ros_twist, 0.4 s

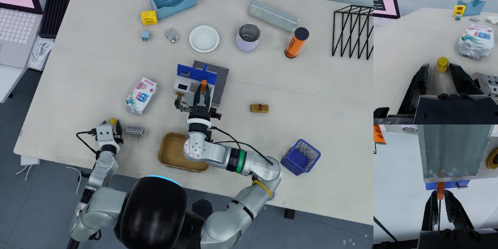R 362 -7 250, 99 13 -3, -13 99 1, 13. L 256 273 16, 87 31 -39, 34 -94 1, 38. Camera -1 -63 1130, 27 8 -96, 26 -96 0

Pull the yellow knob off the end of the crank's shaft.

right_twist: {linear: {x: 0.000, y: 0.000, z: -0.002}, angular: {x: -0.01, y: 0.00, z: 0.03}}
right_gripper: {position: 0.000}
left_twist: {linear: {x: 0.002, y: 0.001, z: 0.002}, angular: {x: 0.00, y: -0.01, z: 0.00}}
left_gripper: {position: 0.039}
